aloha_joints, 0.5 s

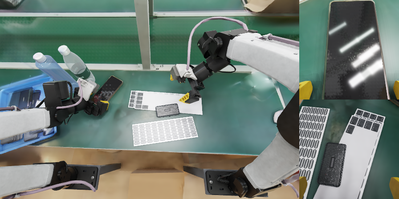R joints 14 115 87 -66 -43 -94, 326 -98 118, -21 66 -72, 96 30 -1, 93. L joints 4 90 25 13 24 27, 321 256 23, 59 -37 -72, -52 -85 1, 93. Camera 70 -4 579, 41 3 -91, 3 -100 -2
[0.070, 1.564, 0.434, 0.224, 0.426, 0.467, 0.99, 0.251, 2.001, 1.523, -1.148, -0.754, -1.635, 0.99]

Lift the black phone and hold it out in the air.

[0.043, 1.638, 0.447, 0.280, 0.393, 0.429, 1.00, 0.251, 2.001, 1.523, -1.148, -0.754, -1.635, 1.00]
